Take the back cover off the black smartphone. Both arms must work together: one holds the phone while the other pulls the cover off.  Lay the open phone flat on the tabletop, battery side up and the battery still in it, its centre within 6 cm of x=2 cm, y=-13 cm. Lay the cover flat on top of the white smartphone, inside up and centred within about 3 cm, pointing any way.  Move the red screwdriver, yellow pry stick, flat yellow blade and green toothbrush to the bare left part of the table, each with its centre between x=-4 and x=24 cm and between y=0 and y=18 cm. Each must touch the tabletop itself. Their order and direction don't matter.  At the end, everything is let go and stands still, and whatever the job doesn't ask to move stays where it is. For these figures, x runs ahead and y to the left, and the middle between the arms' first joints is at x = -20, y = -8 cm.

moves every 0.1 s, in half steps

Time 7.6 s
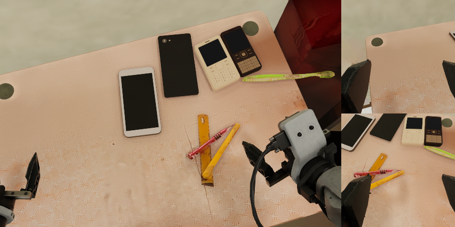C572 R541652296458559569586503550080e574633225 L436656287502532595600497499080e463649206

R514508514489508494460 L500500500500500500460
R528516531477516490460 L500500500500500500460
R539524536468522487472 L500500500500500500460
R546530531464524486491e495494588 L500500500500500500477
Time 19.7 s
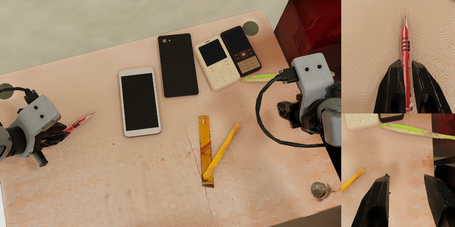C572 R556660311487587548597501524038e576624254 L453680304553576538562497421011e438623245

L483504505
L483500505
L485498504
L485498504
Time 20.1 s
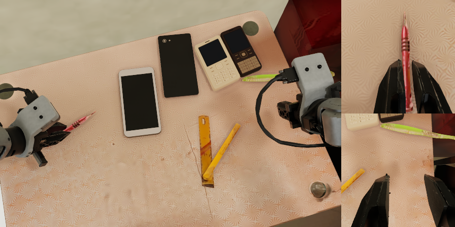C572 R556660311487587548597501524038e576624254 L453681304554575538561497421011e439624246

L487498504
L485500504
L488498502
L492498501
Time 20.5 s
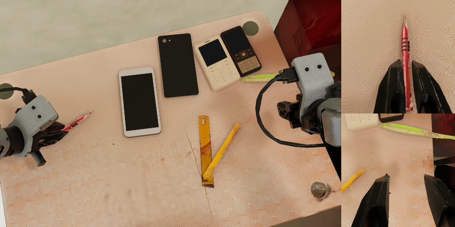C572 R556660311487587548597501524038e576624254 L452681304553575539562497421011e439624246

L494498501
L496498501
hold
hold
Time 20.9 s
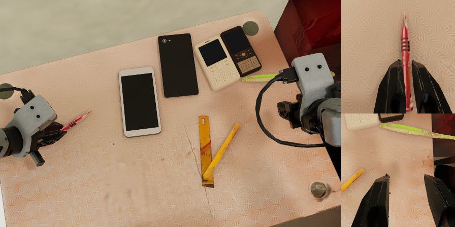C572 R556660311487587548597501524038e576624254 L451681304552576539562497422011e439623246

hold
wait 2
L500500500500500498516
L500500500500500498516
L504500501500502498513
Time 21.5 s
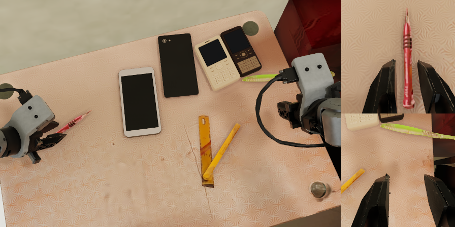C572 R556660311487587548597501524038e576624254 L450681304551576540563498423024e439623246

L508498501
L508498501
L504498503
hold
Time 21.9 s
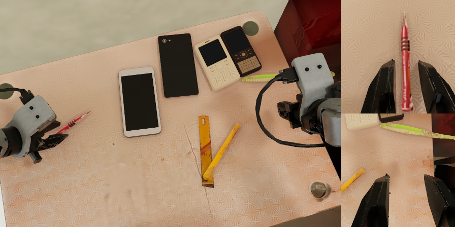C572 R556660311487587548597501524038e576624254 L451681304552576539563498422025e440624246

L500466502502496498500
L504434501502492498500
L533432495503488496500
L574450493503490492500
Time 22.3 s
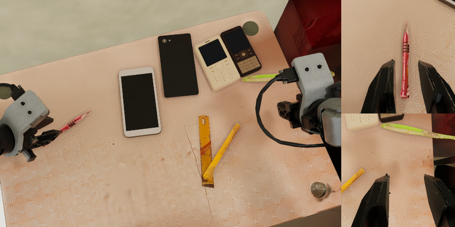C572 R556660311487587548597501524038e576624254 L452672304550576543566499425025e433618241

L580468490503492492500
L577482487503490494500
L581492486503490496500
L585494485503490496500
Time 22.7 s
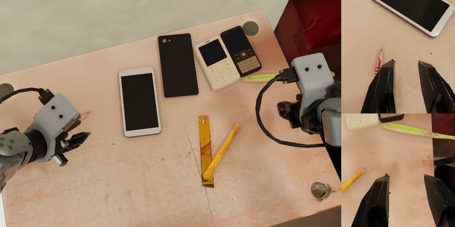C572 R556660311487587548597501524038e576624254 L464670302549574546570498428025e431617238

L556494490503494496500
L560494489503494496500
L566494490505492497500
L588494483503492494500
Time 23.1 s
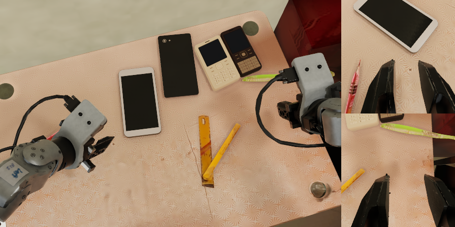C572 R556660311487587548597501524038e576624254 L476670300548573550573499432025e433619239

L560494489503494496500
L558494489503494496500
L565494488504490499500
L586494483503492494500
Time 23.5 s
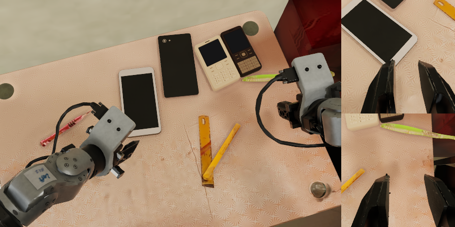C572 R556660311487587548597501524038e576624254 L488670298546571553576499435025e436624241

L556494488503494496500
L554494490502494498500
L563496487504492499500
L586494481503492494500
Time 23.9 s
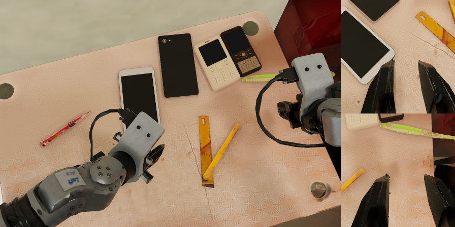C572 R556660311487587548597501524038e576624254 L499669296545570556579499438025e442629244

L553496486503492496500
L553496486502492498500
L563498485502492498500
L582496478503494494500
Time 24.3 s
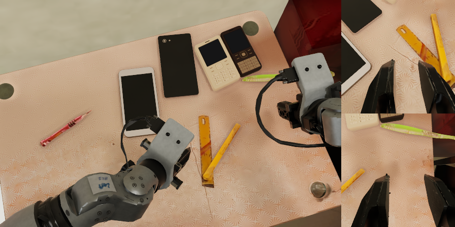C572 R556660311487587548597501524038e576624254 L511668294543568560581499442025e450634246

L551502485500494498500
L540504488500494500500
L540502488500494500500
L545500487
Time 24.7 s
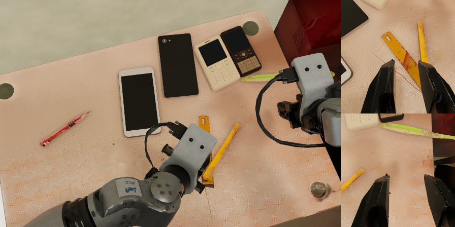C572 R556660311487587548597501524038e576624254 L518668293541567562584499445025e457637248

L534502487500496498500
L528502488
L526498490
L524496491
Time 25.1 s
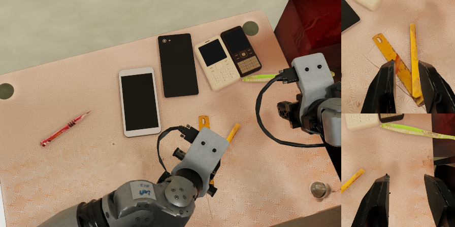C572 R556660311487587548597501524038e576624254 L522669292540567562585499447025e461638248

L524498491502498498500
L524498491
L526498492
L517498493
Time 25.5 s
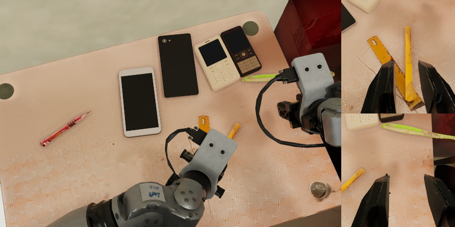C572 R556660311487587548597501524038e576624254 L525669291539567563585500448025e464639248

L513498492
L507496493
L507496493
L509496493
